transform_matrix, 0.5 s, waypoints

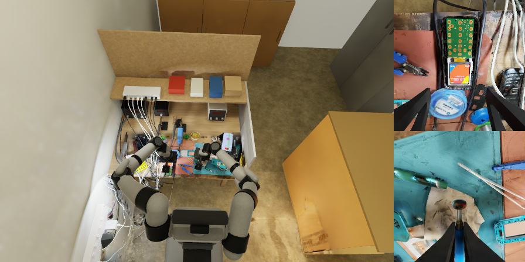R 469 -20 39, 5 -2 -100, 23 97 0, 9. L 422 192 77, -1 0 -100, 1 100 0, 60. Camera -110 21 1369, 51 0 -86, 5 -100 3
right matrix: -0.971 0.234 0.055 0.469 0.233 0.972 -0.018 -0.020 -0.058 -0.004 -0.998 0.039; gripper: 0.009
left matrix: -1.000 0.015 -0.007 0.422 0.015 1.000 -0.001 0.192 0.007 -0.001 -1.000 0.077; gripper: 0.060

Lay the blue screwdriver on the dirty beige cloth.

right matrix: -0.961 0.267 0.064 0.472 0.267 0.964 -0.020 -0.016 -0.067 -0.002 -0.998 0.016; gripper: 0.000
left matrix: -1.000 0.016 -0.008 0.422 0.016 1.000 -0.001 0.192 0.008 -0.001 -1.000 0.076
